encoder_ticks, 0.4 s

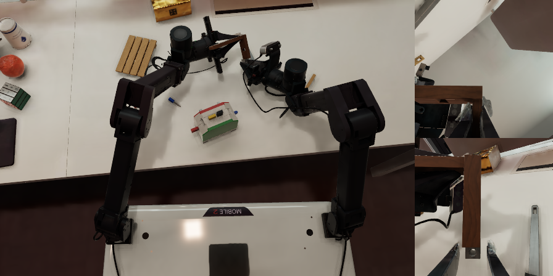R joints 14 128 62 51 -32 17, 510 -82 56, 66 71 -24, 59 -69 -42, 26. L joints -20 144 104 37 49 -136, 557 -45 122, 34 -94 -5, 74 24 63, 10. Camera -36 55 902, 33 0 -95, -3 -100 -1
2210,3504,2757,2629,1685,2238,26,1815,3691,3231,2470,2610,505,10

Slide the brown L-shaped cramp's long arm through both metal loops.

2213,3507,2760,2623,1690,2242,26,1815,3691,3231,2470,2610,505,0
